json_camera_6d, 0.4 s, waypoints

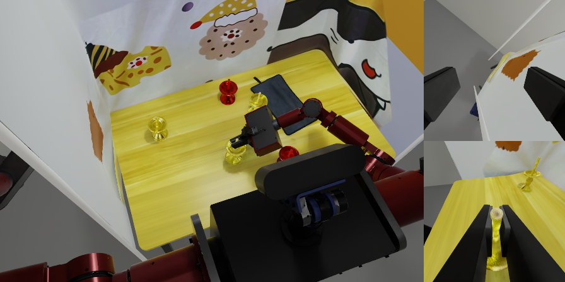R 81 7 1165, -85 39 35, -19 -85 49, 7. L -435 65 804, -19 -10 98, 60 -80 3, 78. Camera 1169, 0 -47 -88
{"right": {"position": [0.081, 0.007, 1.165], "rotation": [-0.493, -0.351, -0.796, -0.187, -0.851, 0.491], "gripper": 0.007}, "left": {"position": [-0.435, 0.065, 0.804], "rotation": [-0.778, -0.591, -0.215, 0.599, -0.800, 0.034], "gripper": 0.078}}

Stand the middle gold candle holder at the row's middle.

{"right": {"position": [0.145, 0.059, 1.140], "rotation": [-0.504, -0.249, -0.827, -0.316, -0.838, 0.445], "gripper": 0.000}, "left": {"position": [-0.435, 0.065, 0.804], "rotation": [-0.778, -0.591, -0.215, 0.599, -0.800, 0.034], "gripper": 0.077}}
